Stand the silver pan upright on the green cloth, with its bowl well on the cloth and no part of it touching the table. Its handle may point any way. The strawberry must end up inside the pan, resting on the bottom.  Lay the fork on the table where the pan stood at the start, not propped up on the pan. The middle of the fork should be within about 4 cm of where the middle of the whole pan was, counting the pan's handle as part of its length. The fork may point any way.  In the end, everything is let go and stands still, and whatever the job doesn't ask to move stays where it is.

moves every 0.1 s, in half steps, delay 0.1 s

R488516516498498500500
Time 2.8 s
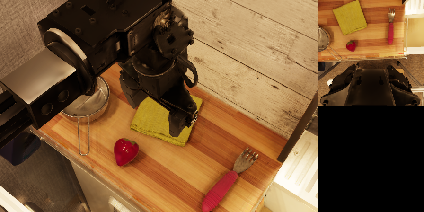C557 R501598310505600508424499565048

R477530532498500500500
R467542546
R467546548498496500500
R470544543496496501500
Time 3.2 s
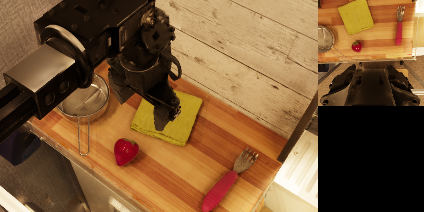C557 R496604316503600507423498564048

R470542543
R469544547498498500500
R469544545
R468544543496498501487
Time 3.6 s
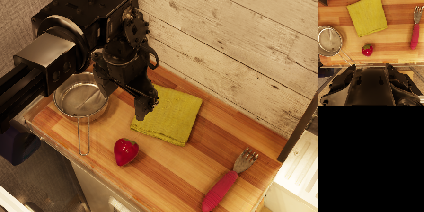C557 R490614325501600504422498563048

R467544546496498501487
R469542545498498500492
R469542545500498498500
R469544549500498498500
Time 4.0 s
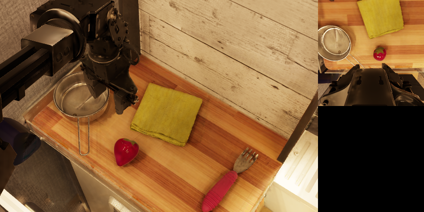C557 R484623332499600500422499562035

R471542547500496500500
R478546538498498500500
R483544531
R486538527
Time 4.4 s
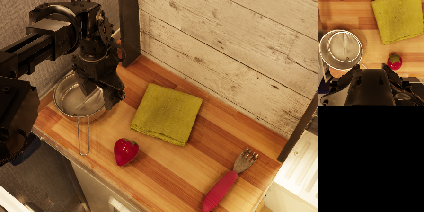C557 R479633339499600498420501560035

R487530522502500500500
R491520518
R494518513
R498516510502500500500
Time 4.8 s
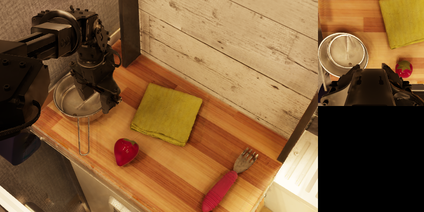C557 R477638341499600497420501560035

R497514509
R499512508
R499512508
R499514506
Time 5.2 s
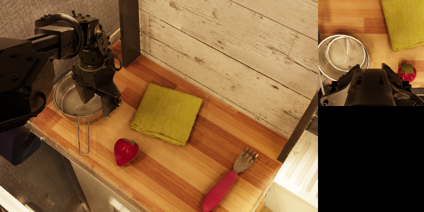C557 R477641342499600497420501560035

R499510508
R499504506
R499500504
R499498506
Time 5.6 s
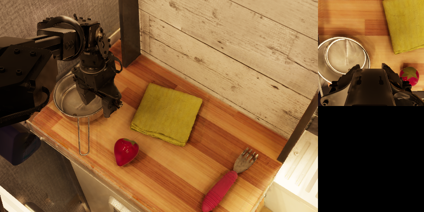C557 R477643343499600497420501559035

R499498506
R499498506
R499500504
R499500504
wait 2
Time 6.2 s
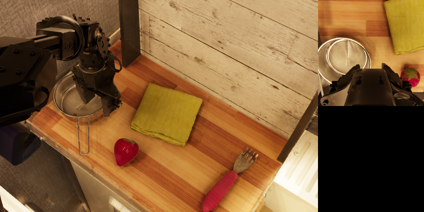C557 R477643343499600498420501559035

hold
R500510502
R500520502
R500520500
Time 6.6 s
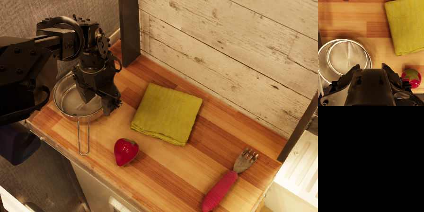C557 R477645344500600499420500560035

R500518500
R500516500
R500516500
R500514498
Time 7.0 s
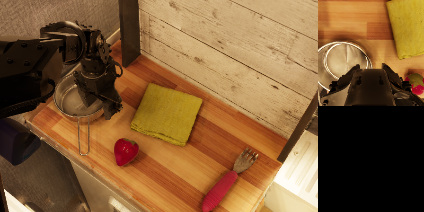C557 R477648344499600499420500560035

R500514498
R500514500
R500510500500500500466
R500504498500500500466
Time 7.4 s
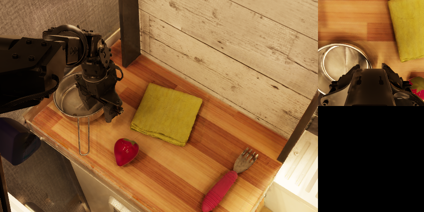C557 R477650344500600499420500560021

R500502498500500500480
R500502498498500500494
R500502498498500500494
R500502498500500500494
R499502496
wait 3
R500472498
R500444500
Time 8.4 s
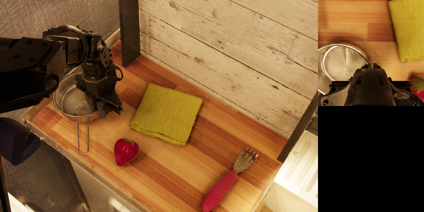C557 R477650344500600499420500559007

R520418497
R540398500
R561424503506500499495
R579460498506504499495
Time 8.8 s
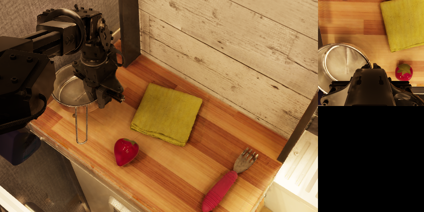C557 R480638343499600496419501558007

R583482489
R554486494
R554490496
R567492491
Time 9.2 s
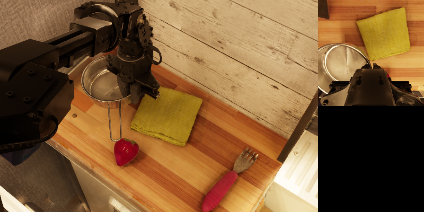C557 R492634341499600499419500559007

R581494489
R557496489
R549506492
R551512492
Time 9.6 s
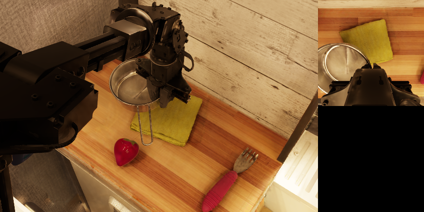C557 R503635340499600499420500560007

R552514494
R549510492
R536504496
R522508501
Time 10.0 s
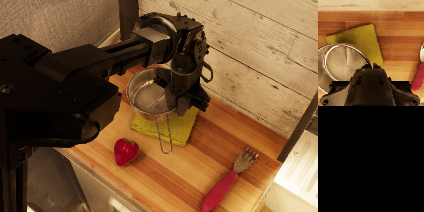C557 R510638338497600497420500560007

R517510503
R510510502
R510508500
R512508500
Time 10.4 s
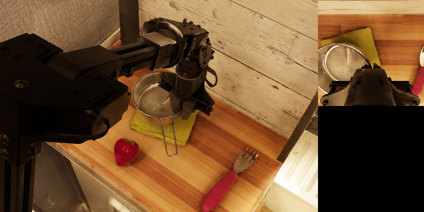C557 R512641338498600497420500560007

R510510500
R510510500
R508504501
R508498499
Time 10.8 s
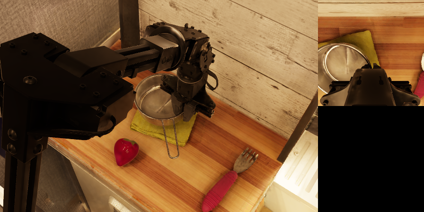C557 R512644339498600498420500560006

R508494499
R508494499
R508494499
R506494501
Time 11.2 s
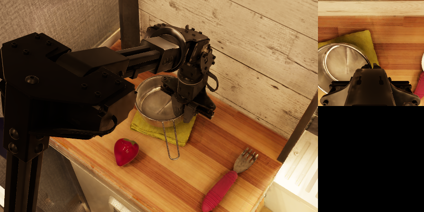C557 R513644338498600498420500560006

R504498501
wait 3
R504506499
R504512499
R504514497
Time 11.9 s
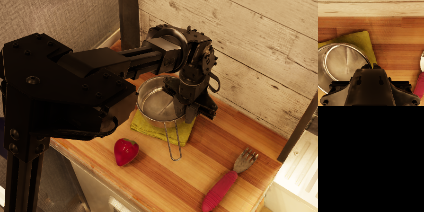C557 R513645338499600499420500560006

R502514498
R502512498
R502514498
R502512498498500502540
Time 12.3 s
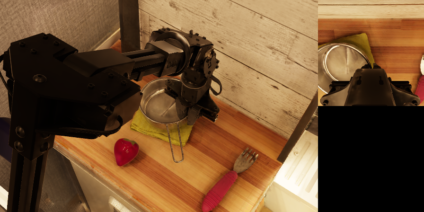C557 R514646338499600499420500560006

R500506498498500502540
R498502498500500500533
R498502498500500500513
hold
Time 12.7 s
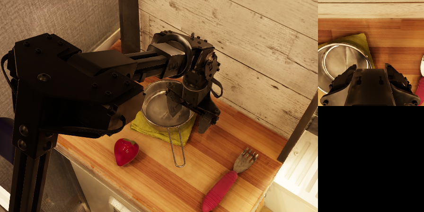C557 R515647338499600499420500560047

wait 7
R498474500
R498448500500498500500
R474430488500492500500
R451422481502488498500
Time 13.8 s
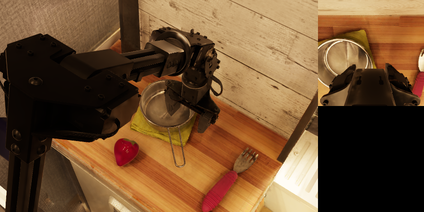C557 R514643337498600498420500560048

R435450472500486500500
R427482473500486500500
R433498472500488500500
R438502477502490500500
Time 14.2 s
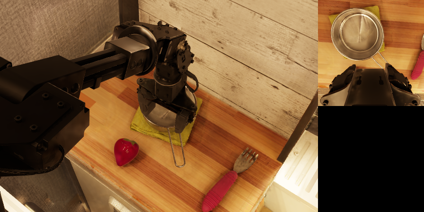C557 R502635330498600497415500553048

R447504482502492500500
R453506485500492500500
R462506488500494500500
R470504491
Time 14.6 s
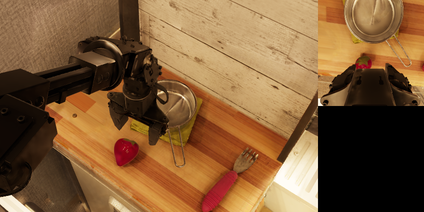C557 R492637326498600497412500548048

R481508497502496500500
R490512500
R492514499500496500500
R490514500
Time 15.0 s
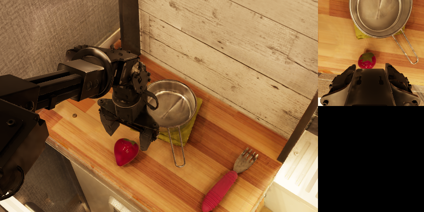C557 R490638325499600498412500547048

R492514499
R491516497498496500500
R492514499
R494508501
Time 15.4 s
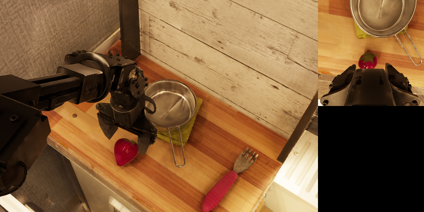C557 R490640325499600499411500546048

R494504501
R496502501
R496502501
R496502501
R496502501
R496502501
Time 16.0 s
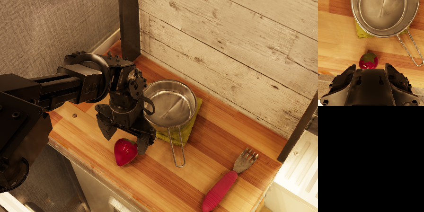C557 R489641325499600498411500546048

hold
hold
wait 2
R500518500
R498530500
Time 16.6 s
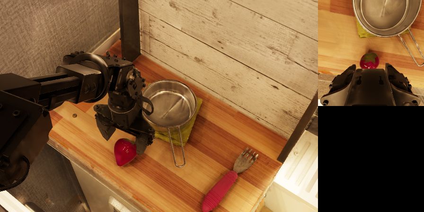C557 R489642325499600499411500545048

R497526496
R498520498
R498518500
R498518498
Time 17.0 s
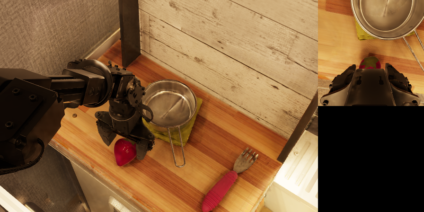C557 R489647325499600499411500545048

R498516500
R500512500
R500512498
R500512500
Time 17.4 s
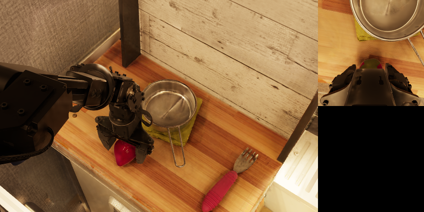C557 R488650325499600498410500544048

R498512500
R498506498500500500494
R500502498500500500494
R500500500500500500489
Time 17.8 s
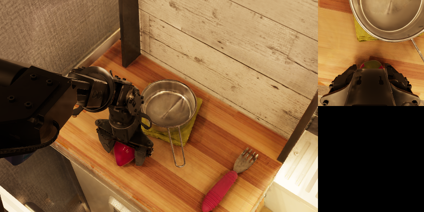C557 R488651325499600498410500544044

R500500502500500500489
R502500502500502500489
R500500500500502500489
R500500500500500500489
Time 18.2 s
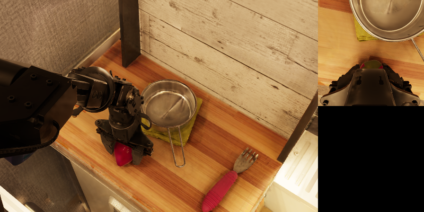C557 R488651325499600498410500544036

R502500502500500500489
R500500500500500500494
R500500500500500500494
R500500500500500500494
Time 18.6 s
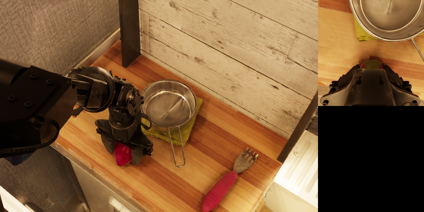C557 R488651325499600498410500544035

R500500502500500500504
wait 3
R500472500
R500446500
R510418513
R523400529506500497500
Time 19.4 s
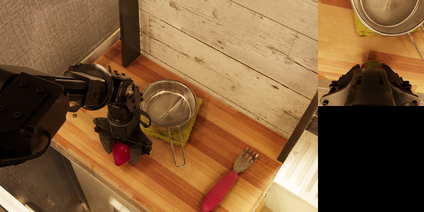C557 R488646324498600495410500544035

R539428544508502497500
R547464553
R550480549
R547496543
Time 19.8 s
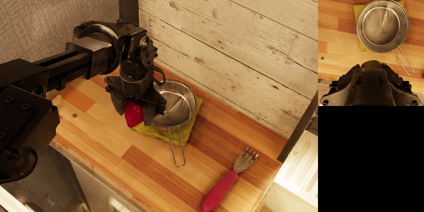C557 R495634335500600500411500545035

R543504540
R536508533
R528506524
R523504519
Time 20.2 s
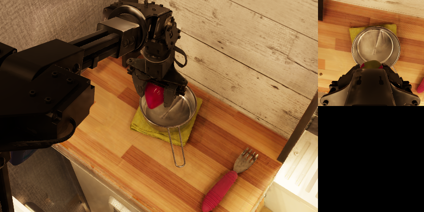C557 R502635343500600500411500545035

R518508511
R513512504
R509512503
R510510502
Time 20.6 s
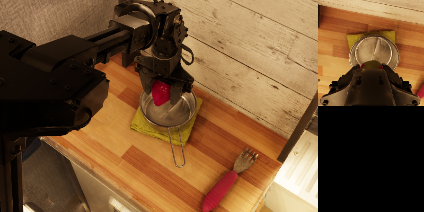C557 R503637344499600498411500545035

R509510503
R509510505
R511508506
R509502503
